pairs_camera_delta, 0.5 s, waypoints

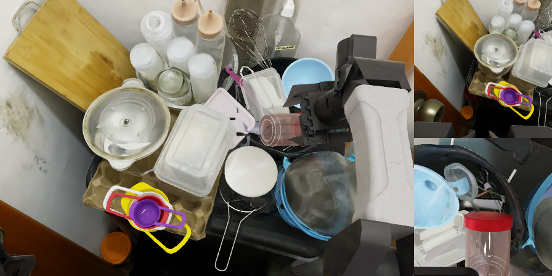R 178 -34 676, -9 17 98, 11 98 -16, 72. L -225 154 378, 3 -39 92, 100 2 -3, 18. Camera 729, -1 -51 -86

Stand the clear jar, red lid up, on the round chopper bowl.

R: position x=+3 y=+14 z=+34 rotation rx=-1.8 ry=-1.2 rz=+0.1 grip=+2 | L: position x=+0 y=+0 z=+0
